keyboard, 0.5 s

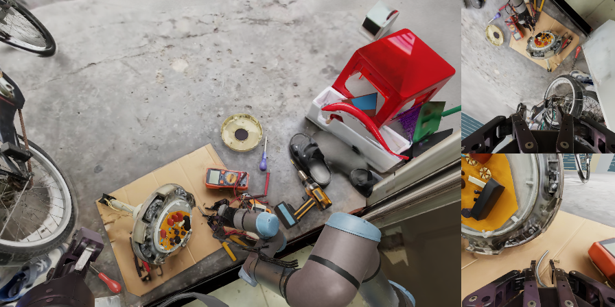R -95 1108 248, -74 61 27, 33 -1 94, 26. L -236 419 31, -42 74 53, -53 27 -80, 57. Camera 1138, 0 91 42, 100 0 0

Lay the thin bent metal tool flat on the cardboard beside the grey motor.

R> a2 f4 x25
